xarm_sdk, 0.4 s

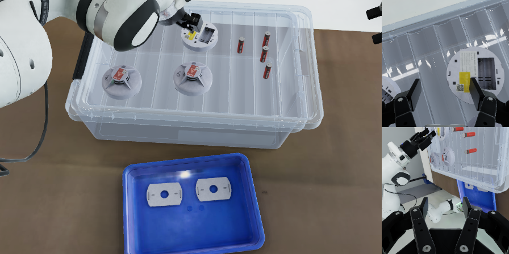R 520 -289 417, -4 86 -50, -14 -50 -85, 60. L 674 96 247, 47 -14 -87, -32 -95 -2, 73. Camera 1 13 910, 50 4 -87, 7 -100 -1
right.set_servo_cartesian([519.8, -288.8, 416.6, -120.5, 8.0, -1.7])
right.set_gripper_position(582)
left.set_servo_cartesian([674.4, 96.0, 247.0, -179.0, -29.5, -19.1])
left.set_gripper_position(704)

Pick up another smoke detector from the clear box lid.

right.set_servo_cartesian([518.3, -287.8, 416.2, -120.4, 7.9, -1.7])
right.set_gripper_position(580)
left.set_servo_cartesian([684.0, 63.0, 222.2, -179.8, -29.6, -18.8])
left.set_gripper_position(701)
